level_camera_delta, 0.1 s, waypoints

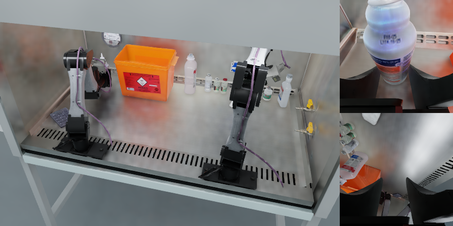R 291 674 1003, -5 97 25, 0 25 -97, 50. L -361 878 1369, 10 12 99, 99 2 -11, 57. Camera 907, 0 64 77, 100 0 0

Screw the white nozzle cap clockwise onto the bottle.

R501501500500500500499 L498500505503499498487
